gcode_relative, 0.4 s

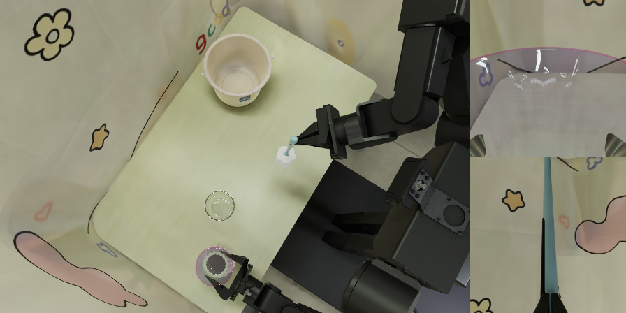R 301 18 484, 65 53 -55, -63 77 0, 1. L 300 353 172, 100 3 -7, 3 -100 0, 75. Camera 320 226 1167, 10 -16 -98, -84 -54 0

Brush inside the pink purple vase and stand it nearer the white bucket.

T1 G91 G1 X-0.7 Y0.6 Z0.2 A-0.1 B0.2 C-0.1 S0.0
T2 G91 G1 X-30.6 Y-86.9 Z0.2 A-0.7 B-0.1 C-15.5 S33.9
